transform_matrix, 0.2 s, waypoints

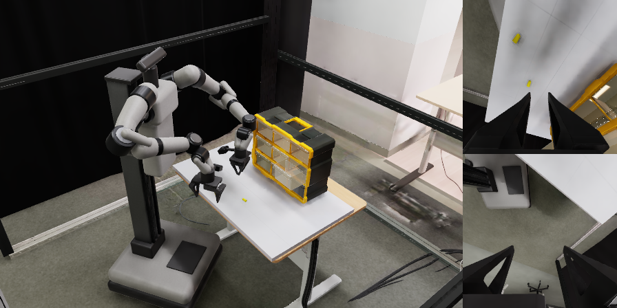R 303 -198 204, -1 -4 -100, 100 -4 -1, 89. L 338 105 129, -2 -2 -100, 14 99 -2, 30. Camera 831 -1395 1307, -28 78 -56, 94 34 0
right matrix: 0.044 0.999 -0.013 0.303 0.998 -0.045 -0.041 -0.198 -0.041 -0.011 -0.999 0.204; gripper: 0.089
left matrix: -0.990 0.142 -0.016 0.338 0.142 0.990 -0.020 0.105 0.013 -0.022 -1.000 0.129; gripper: 0.030

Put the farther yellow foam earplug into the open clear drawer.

right matrix: 0.044 0.999 -0.012 0.303 0.998 -0.045 -0.041 -0.199 -0.041 -0.010 -0.999 0.204
left matrix: -0.982 0.189 -0.011 0.358 0.189 0.982 -0.016 0.084 0.008 -0.018 -1.000 0.107
